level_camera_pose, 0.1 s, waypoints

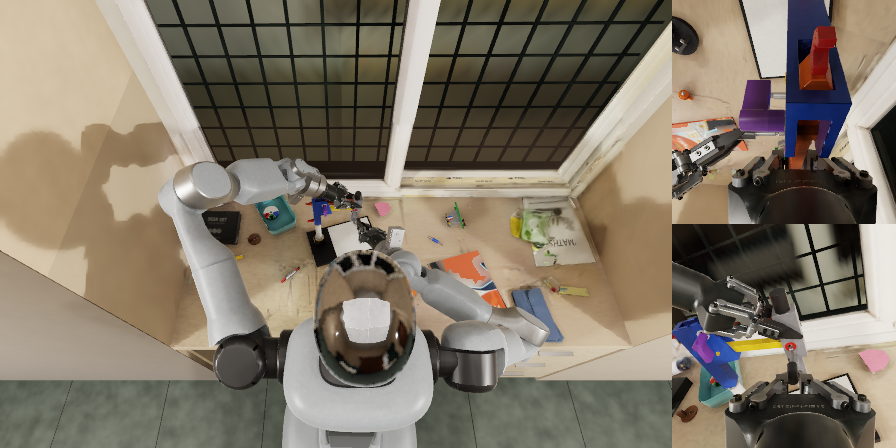R 59 1089 639, -34 51 79, 92 34 18, 13. L 56 1074 707, 69 71 14, -20 0 98, 25. Camera 1309, -2 86 50, 100 2 0
R515772410466551579592534518013 L514769427569571514480500598025

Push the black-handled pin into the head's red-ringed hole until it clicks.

R514772411465551579592534518000 L514768427570570514480500598000
